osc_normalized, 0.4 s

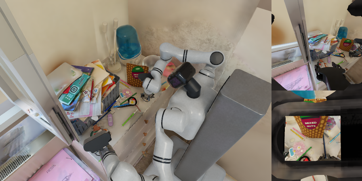R 279 -41 22, 26 -34 -91, -80 -60 0, 17. L 237 414 234, 74 -32 -60, -40 -92 -1, 66. Camera -132 602 1049, 39 -49 -78, -78 -62 0

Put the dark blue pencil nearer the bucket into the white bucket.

[0.010, -0.018, -0.048, 0.000, -0.005, 0.008, 0.73, 0.000, 0.000, 0.000, 0.000, 0.000, 0.000, -1.00]
